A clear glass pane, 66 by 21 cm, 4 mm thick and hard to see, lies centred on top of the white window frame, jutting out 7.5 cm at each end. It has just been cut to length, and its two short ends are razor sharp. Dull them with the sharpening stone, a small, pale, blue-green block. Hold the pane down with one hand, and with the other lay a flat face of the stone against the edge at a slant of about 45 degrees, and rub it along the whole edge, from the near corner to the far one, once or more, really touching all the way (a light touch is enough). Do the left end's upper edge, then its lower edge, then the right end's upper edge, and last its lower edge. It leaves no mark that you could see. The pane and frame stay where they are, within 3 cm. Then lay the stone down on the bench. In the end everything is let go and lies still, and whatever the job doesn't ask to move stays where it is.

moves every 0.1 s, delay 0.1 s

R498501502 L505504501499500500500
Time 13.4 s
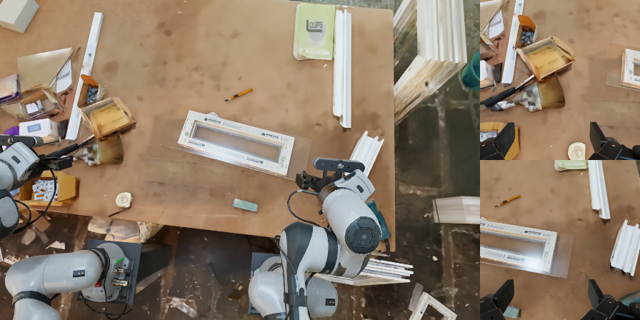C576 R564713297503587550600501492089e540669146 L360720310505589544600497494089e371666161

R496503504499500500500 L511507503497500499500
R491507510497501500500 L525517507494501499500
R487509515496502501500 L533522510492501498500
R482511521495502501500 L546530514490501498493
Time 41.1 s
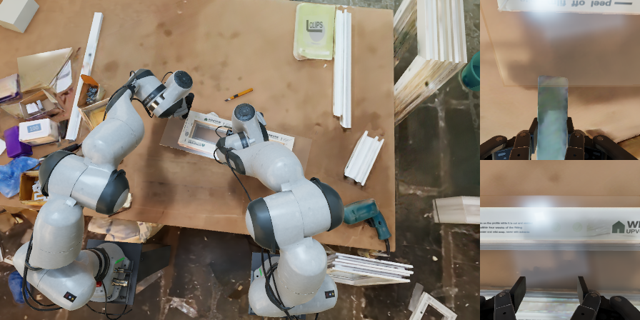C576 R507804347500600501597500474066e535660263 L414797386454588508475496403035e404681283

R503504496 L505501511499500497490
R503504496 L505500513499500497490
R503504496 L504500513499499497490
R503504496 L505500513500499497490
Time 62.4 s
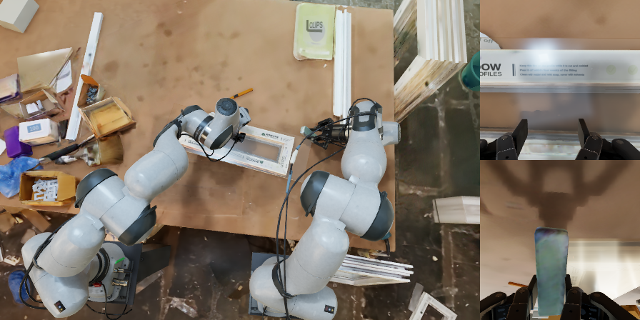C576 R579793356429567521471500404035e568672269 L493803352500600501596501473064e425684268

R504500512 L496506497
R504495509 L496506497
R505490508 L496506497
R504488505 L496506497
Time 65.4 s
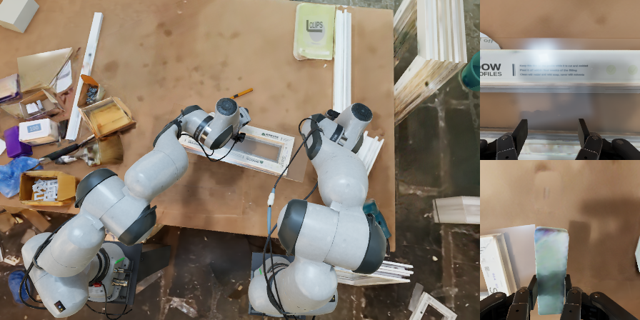C576 R588787333494600493594503467035e550652251 L493803352500600501596501473064e425684268

R505504474492470490490 L496506497
R504504473487470491490 L496506497
R504504473484470491490 L496506497
R505504475484469491490 L496506497
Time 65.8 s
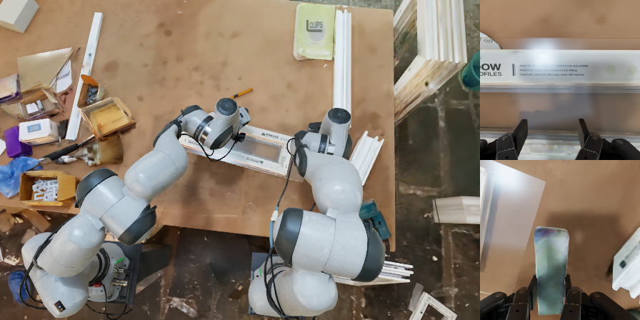C576 R590789322514597480598489514035e548650248 L493803352500600501596501473064e425684268

R504506473484469491490 L496506497
R504506473484470492490 L496506497
R504505473485470492490 L496506497
R504504473485469492490 L496506497
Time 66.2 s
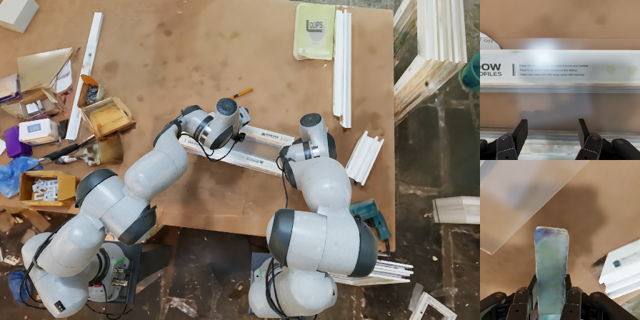C576 R592791311538587469579487560035e545650248 L493803352500600501596501473064e425684268

R503504473485469492490 L496506497
R502504473485470492490 L496506497
R499505480487475493490 L496506497
R496506484490480494490 L496506497
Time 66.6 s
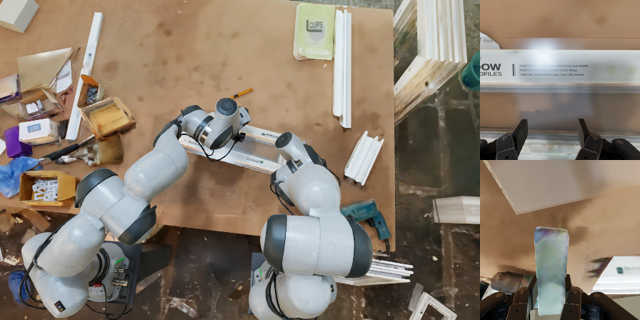C576 R593794300561575473544498590035e542649247 L493803352500600501596501473064e425684268

R491506494494488497490 L496506497
R486509498497494499490 L496506497
R485509503 L496506497
R485508503 L496506497
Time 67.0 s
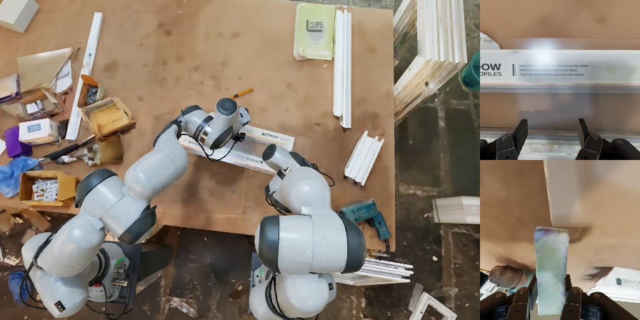C576 R590796298568570477529503596035e539650248 L493803352500600501596501473064e425684268

R489505502 L496506497
R493503501 L496506497
R497502499 L496506497
R498502499 L496506497
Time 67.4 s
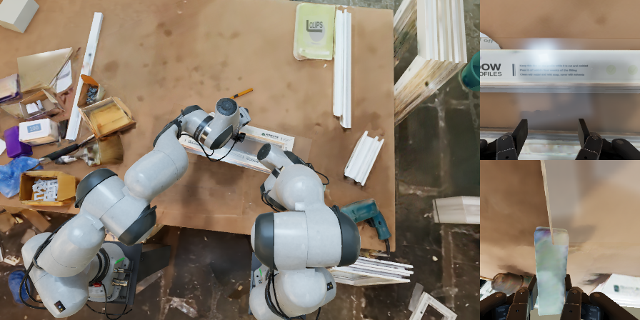C576 R586798299568570477529503596035e537651250 L493803352500600501596501473064e425684268

R498501499 L496506497
R498501499 L496506497
R498501499 L496506497
R498501499 L496506497
L496506497
L496506497
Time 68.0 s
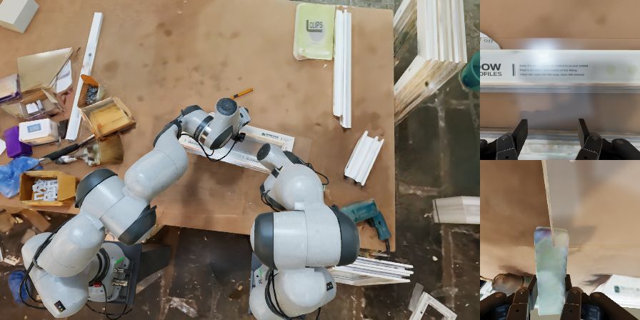C576 R586798299568570477529504596035e537651250 L493803352500600501596501473064e425684268

L496506497
L496506497
R499499500 L496506497
R499498500 L496506497
R497497501 L496506497
R496495501 L496506497
R496494501 L496506497
R496494501 L496506497
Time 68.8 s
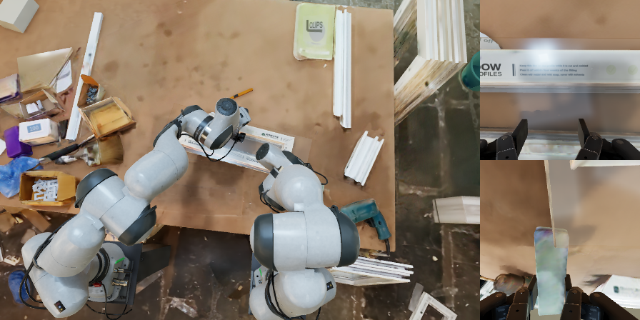C576 R585798299568570477529504596035e537651249 L493803352500600501596501473064e425684268

R497496502 L496506497
R497495503 L496506497
R499497507500500502490 L496506497
R501498511 L496506497
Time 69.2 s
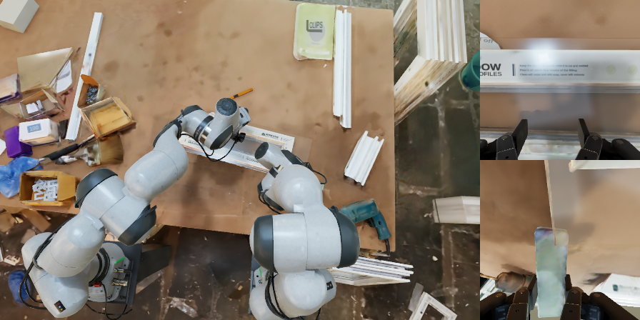C576 R584797299567570477529504596035e537650249 L493803352500600501596501473064e425684268

R502498514502500503490 L496506497
R503499513 L496506497
R503500512501500502490 L496506497
R503500513500500502490 L496506497
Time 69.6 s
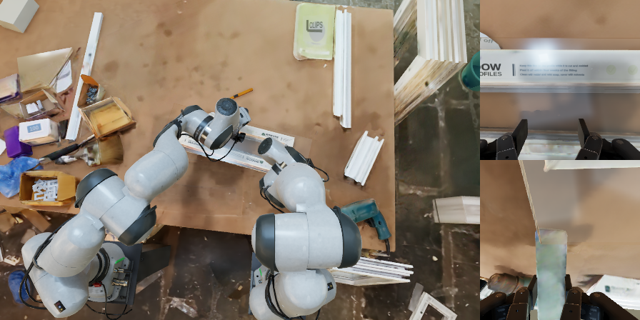C576 R585796304565573478529504596035e538651249 L493803352500600501596501473064e425684268

R503501513501500503490 L496506497
R503501512 L496506497
R503500512501500502490 L496506497
R503500512500500502490 L496506497
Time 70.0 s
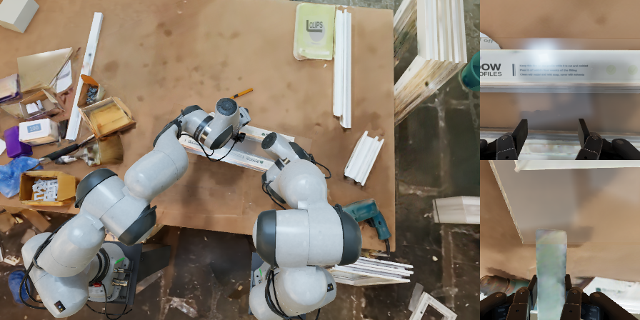C576 R586796309563575479529504596035e538651251 L493803352500600501596501473064e425684268

R503500513500500503490 L496506497
R503500512501500503490 L496506497
R503501512 L496506497
R503501512501500502490 L496506497
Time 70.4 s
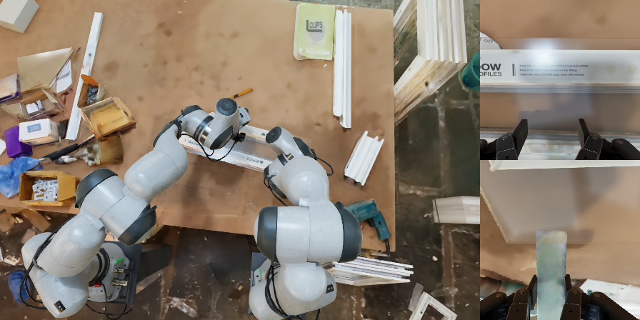C576 R587796313560577479528504596035e539652253 L493803352500600501596501473064e425684268

R503501513 L496506497
R503500512500500503490 L496506497
R502500511 L496506497
R502500512501500503490 L496506497
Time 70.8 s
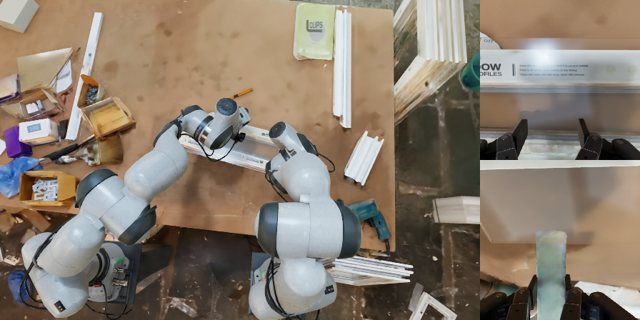C576 R588797318558579479528504596035e540654255 L493803352500600501596501473064e425684268

R503500513 L496506497
R503500513501500503490 L496506497
R503500512 L496506497
R502501512501500503490 L496506497
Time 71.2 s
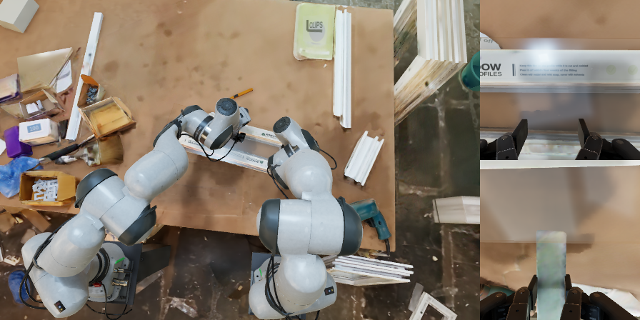C576 R590797323555581480528504596035e541655256 L493803352500600501596501473064e425684268

R502501512 L496506497
R503501513501500503490 L496506497
R503500513 L496506497
R503500512501501503490 L496506497
